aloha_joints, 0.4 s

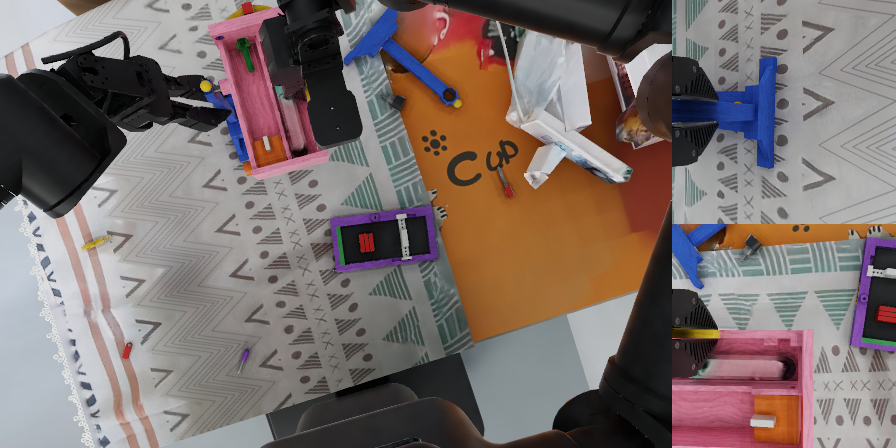R joints -107 -30 113 -82 -7 -38 76, 463 -79 175, 0 2 -100, 4 100 2, 7. L joints -109 35 -120 -94 -116 -29 39, 499 60 113, -2 -50 -87, 100 -3 -1, 20. Camera 271 -55 808, -1 -1 -100, -31 -95 1
[-1.907, 0.610, -2.101, -1.633, -2.029, -0.510, 0.678, 0.19, -1.869, -0.525, 1.975, -1.424, -0.126, -0.656, 1.328, 0.07]

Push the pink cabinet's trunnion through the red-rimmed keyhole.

[-1.907, 0.610, -2.101, -1.633, -2.029, -0.510, 0.678, 0.00, -1.867, -0.513, 1.971, -1.422, -0.131, -0.645, 1.334, 0.00]
